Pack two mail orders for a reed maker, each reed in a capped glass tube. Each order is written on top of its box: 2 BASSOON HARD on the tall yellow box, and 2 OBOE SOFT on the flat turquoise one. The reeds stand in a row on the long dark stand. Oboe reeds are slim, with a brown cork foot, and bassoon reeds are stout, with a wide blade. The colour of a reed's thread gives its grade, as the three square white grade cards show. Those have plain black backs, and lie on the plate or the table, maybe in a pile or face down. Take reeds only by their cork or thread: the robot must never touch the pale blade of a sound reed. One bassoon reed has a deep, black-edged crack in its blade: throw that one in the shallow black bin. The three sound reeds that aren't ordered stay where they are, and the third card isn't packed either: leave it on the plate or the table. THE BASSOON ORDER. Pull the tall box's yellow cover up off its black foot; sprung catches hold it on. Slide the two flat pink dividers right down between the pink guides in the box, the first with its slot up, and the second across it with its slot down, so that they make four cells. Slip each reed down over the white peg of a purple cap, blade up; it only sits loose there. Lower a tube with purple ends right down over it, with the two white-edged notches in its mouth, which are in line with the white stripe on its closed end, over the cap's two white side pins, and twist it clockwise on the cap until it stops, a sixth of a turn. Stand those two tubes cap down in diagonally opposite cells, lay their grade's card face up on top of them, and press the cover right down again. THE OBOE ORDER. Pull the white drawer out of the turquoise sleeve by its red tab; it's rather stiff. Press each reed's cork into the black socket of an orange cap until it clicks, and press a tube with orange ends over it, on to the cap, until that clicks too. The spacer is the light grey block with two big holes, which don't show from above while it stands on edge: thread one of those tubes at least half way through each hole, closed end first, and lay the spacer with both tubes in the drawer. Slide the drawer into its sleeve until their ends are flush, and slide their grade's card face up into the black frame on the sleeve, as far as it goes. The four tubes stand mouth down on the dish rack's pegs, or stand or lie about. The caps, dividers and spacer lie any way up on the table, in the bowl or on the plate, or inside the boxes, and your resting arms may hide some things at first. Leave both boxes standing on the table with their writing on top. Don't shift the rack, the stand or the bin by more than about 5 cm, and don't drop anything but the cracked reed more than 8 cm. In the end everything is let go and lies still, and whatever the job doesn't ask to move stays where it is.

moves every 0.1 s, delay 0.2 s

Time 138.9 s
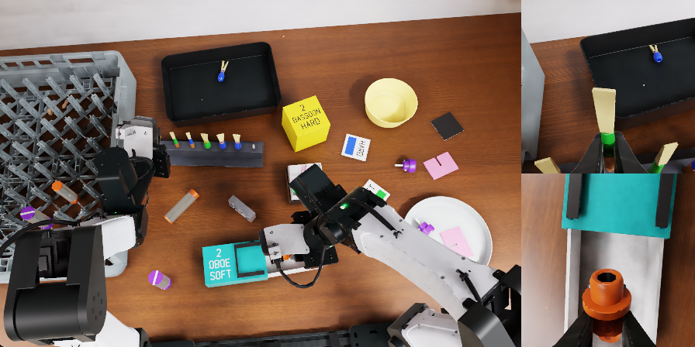C569 R511711293462592491476500597019 L440700356512532594599500487007

R497485512500503506500 L499444495509502492500
R490485519499505510500 L506440493511505489500
R485485526498506513500 L512443491511507487500
R486489522496506512500 L512456491508507488500
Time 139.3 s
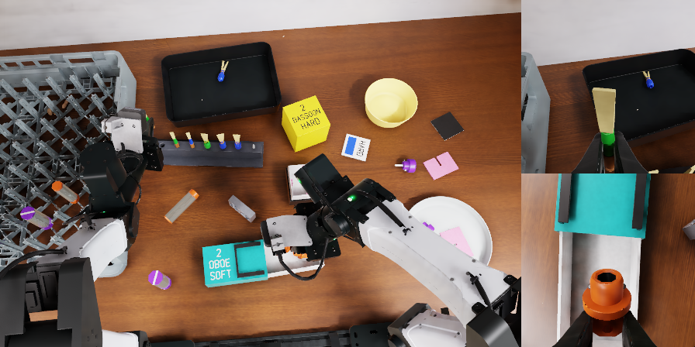C569 R511707297458590493479498598019 L440687355516526595599494485007

R484492523496505512500 L520464489507508487500
R483492524495505513500 L527467486506510486500
R484492526496505513500 L530470485505511486500
R486493526495506513500 L537477482504512487500
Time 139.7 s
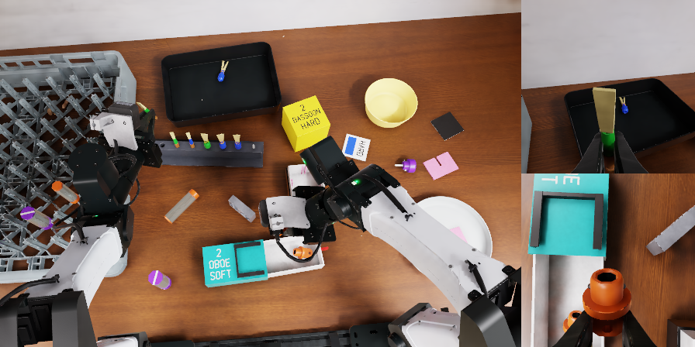C569 R506703305447585494484497599019 L444677352525517595596484477007

R487494526495506514500 L542486480502512487500
R487494528495506514500 L545493478500513487500
R491496519494505510500 L531497482499509489500
R493496519494504511500 L529501482498508490500
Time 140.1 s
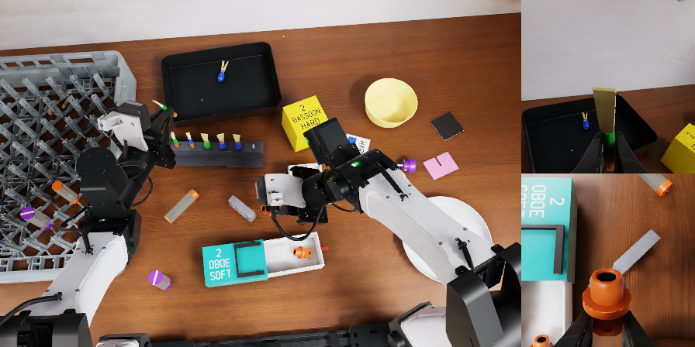C569 R501700314436577496489495599019 L458670349539510591590475464007

R493495523495504512500 L533503480498508491500
R493494529495505514500 L540506478498509491500
R494496521495504511500 L527504483498506492500
R496495522495504511500 L521510486497504494500
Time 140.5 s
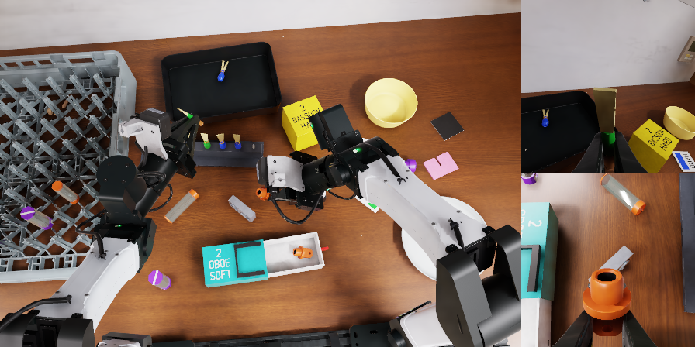C569 R499698321428569497492496600019 L470671344550506586583467454007

R497494524496504512500 L518515487496503495500
R498494527496504512500 L520519487495503496500
R499497521495503511500 L514521490494501497500
R499498517496502509500 L508520494495499498500
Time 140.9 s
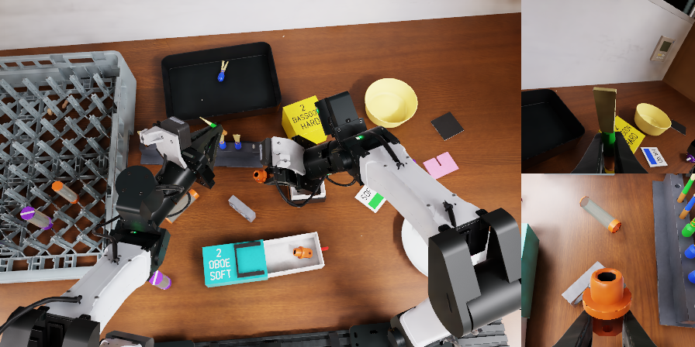C569 R498696328421562499496496600019 L478672340557504582577463448007

R500498514496502508500 L504519496496498498500
R501498513496502507500 L502520497496497499500
R502499512496502506500 L501519497496497499500
R502500512497502506500 L501517497496498500500
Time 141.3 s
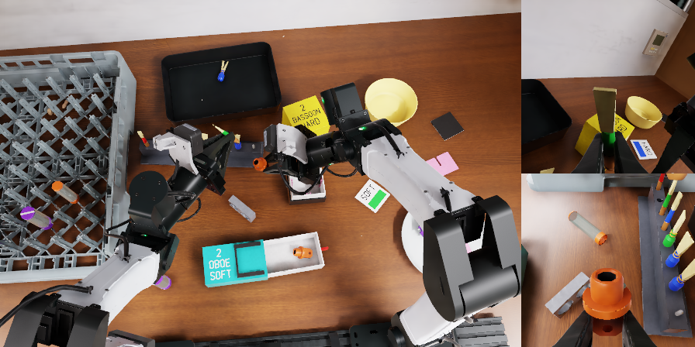C569 R497695332417556499497497600019 L482676339559505581575461447007

R502500512497502505500 L501516497497498500500
R502500512497502505500 L501516497497498500500
R503501511497502505500 L500516497497498500500
R503503508496502504500 L498513497497497500500
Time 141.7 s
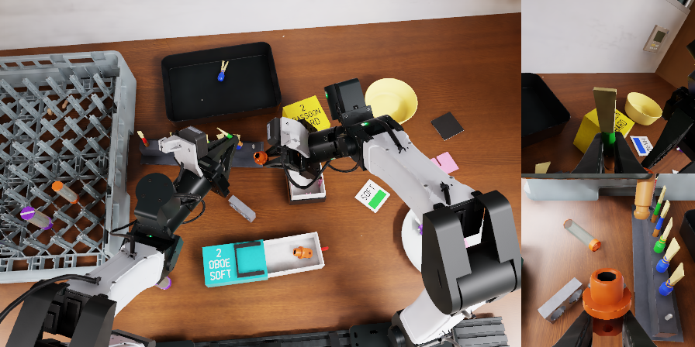C569 R497693334415552500497496600019 L483678339559506581575460448007

R502504506496502503500 L498510497497497499500
R502504505496502502500 L497508497498498499500
R502504505497502501500 L497508497498498499500
R502504505497502501500 L497509497497498500500
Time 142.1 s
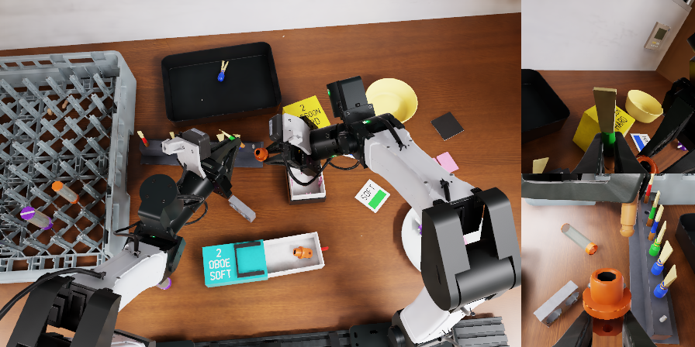C569 R498693335414550500498496600019 L484679339559506581576460448007

R502503504497501501500 L497509496497498500500
R501502503 L497506497
L498504498
hold
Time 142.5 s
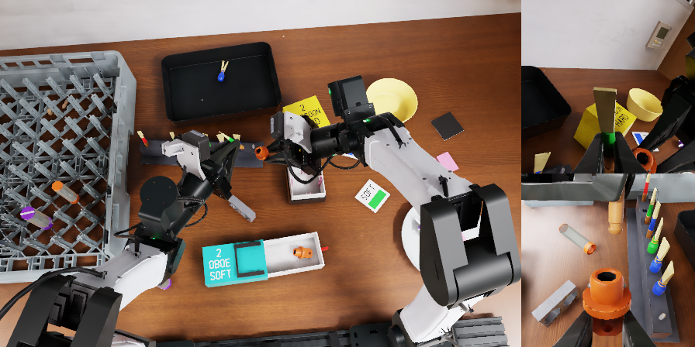C569 R498694337413550500499499600019 L483682338558508581576459450007

hold
hold
hold
hold
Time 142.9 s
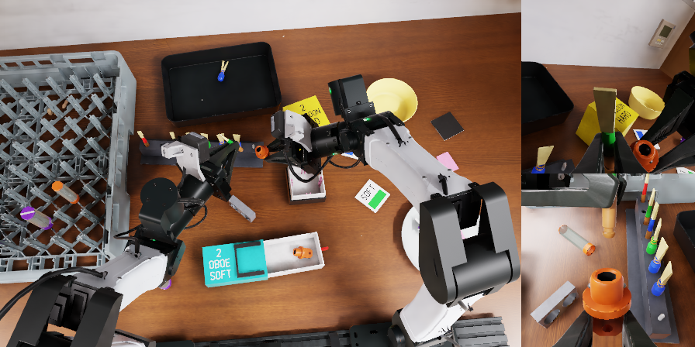C569 R498694337413549500499500600019 L483682338557508582577459451007

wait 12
R495504500
R490506499
R488508499499500501500
R489508496
R489511493497500500500
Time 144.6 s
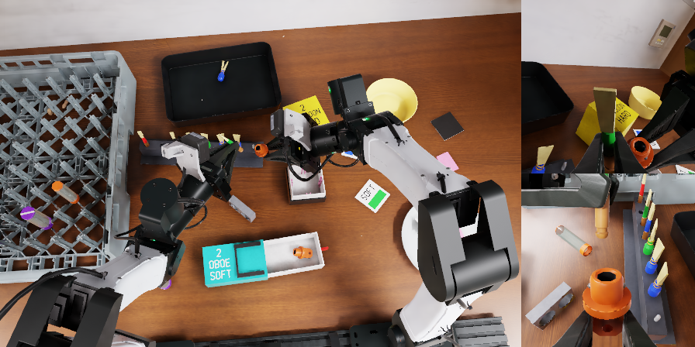C569 R497694338412548501500498600019 L483682338557508582576459451007

R489511493497500500500
R490513491496500499500
R491517489495500498500
R491518489495500498500
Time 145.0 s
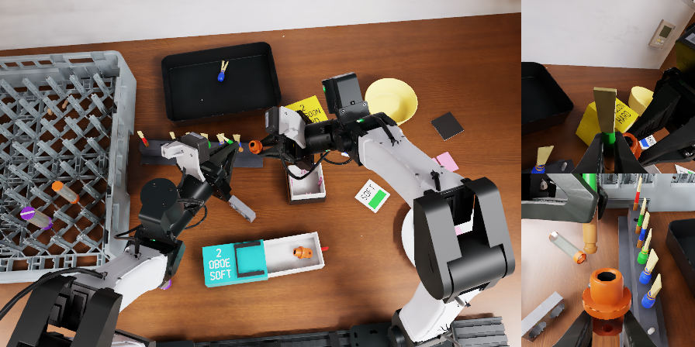C569 R494694339412547502500497600019 L483682338557508582576459451007

R492517490496500498500
R495515490496500498500
R497513490496500498500
R498512491497500498500
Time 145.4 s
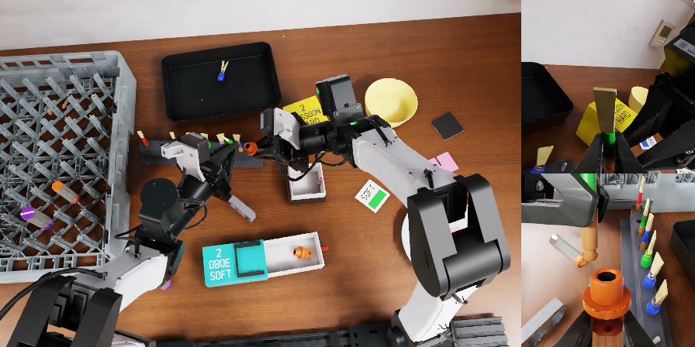C569 R492695339411546501500499600019 L483682338557508582576459451007

R498512491497500498500
R498512491497500498500
R498510492
R499506496
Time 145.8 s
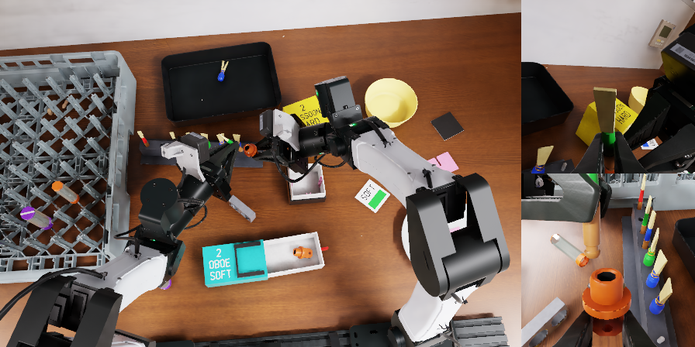C569 R492697338412547500500501600019 L483682338557508582576459451007

R500503498
hold
hold
hold
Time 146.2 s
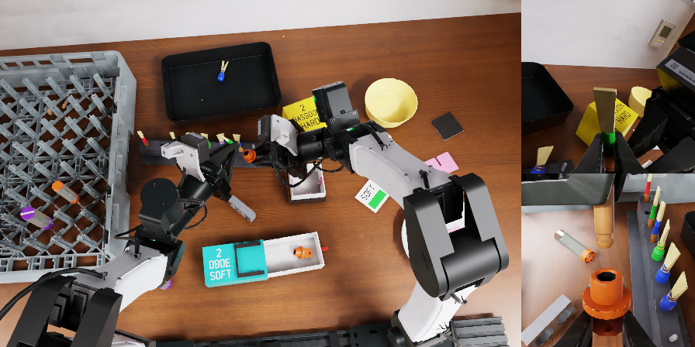C569 R492699337412548500501502600019 L483682338557508582576459451007

hold
L501501500
L501502500
L502505500
L502507500
L502510501
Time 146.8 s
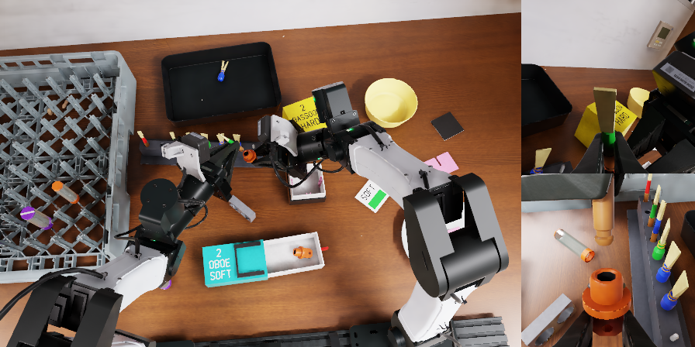C569 R492699337412548500501502600019 L484681338558506582576459450007

L501513502
L501516502497499501500
L501517502496499501500
L501516502496499501500
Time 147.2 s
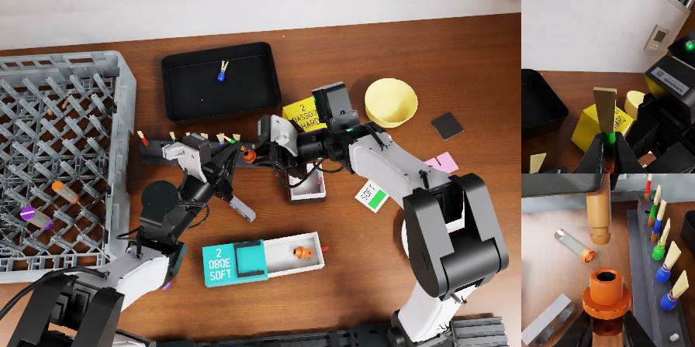C569 R492699337412548500501502600019 L484681337558505581576460448007

L500513503497499501500
L499512502497499501500
L499512502496499501500
L499512502497499501500
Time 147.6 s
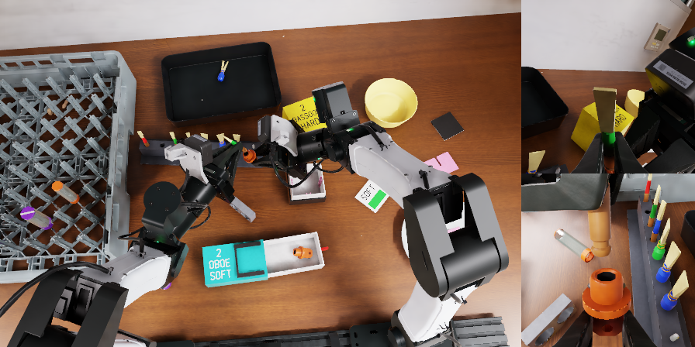C569 R492699337412548500501502600019 L485682337558505581576459449007

L499511502497499501500
L499510502497499501500
L500505501
L500503501
